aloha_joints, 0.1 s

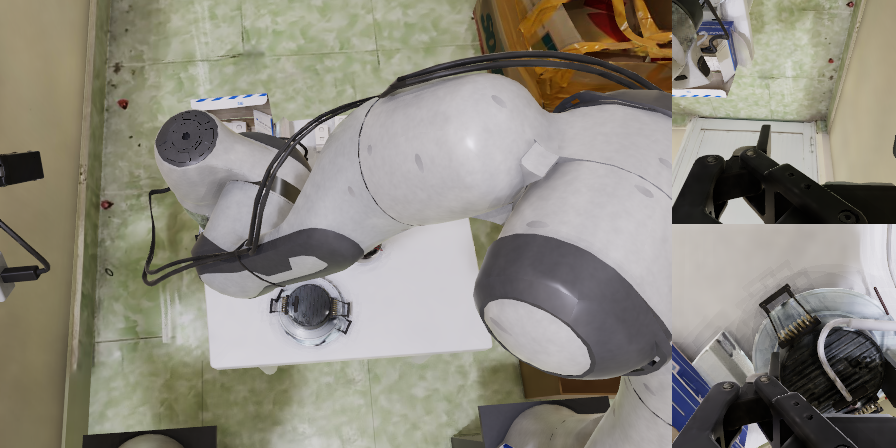R joints 27 30 24 -119 -20 146 5, 366 163 37, 0 2 -100, -86 51 1, 69. L joints 3 -64 8 -161 3 126 5, 345 357 384, 48 0 -88, -1 100 -1, 88. Camera 72 19 952, 31 -2 -95, -7 -100 0
[0.056, -1.114, 0.135, -2.811, 0.046, 2.196, 0.087, 1.00, 0.469, 0.515, 0.421, -2.070, -0.358, 2.541, 0.079, 0.79]

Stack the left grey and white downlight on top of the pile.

[0.056, -1.114, 0.135, -2.811, 0.046, 2.196, 0.087, 1.00, 0.375, 0.207, 0.533, -2.350, -0.198, 2.526, -0.011, 0.33]
